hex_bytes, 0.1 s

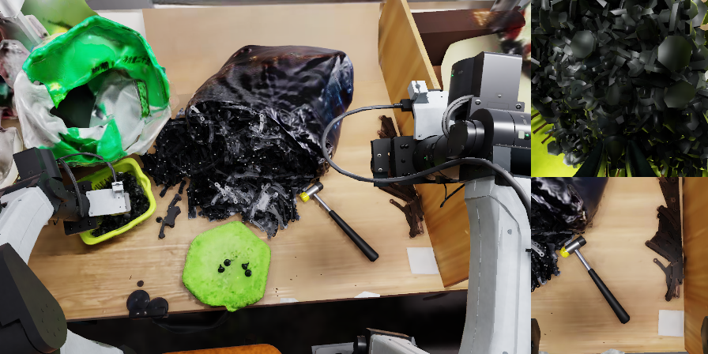R 216 469 282, -3 89 46, 100 0 6, 98. L -398 714 310, -2 94 33, 24 32 -92, 14. Camera 774, -2 88 48, 100 2 0

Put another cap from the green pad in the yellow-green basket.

8008008008008008000008067FB800800800800E1C
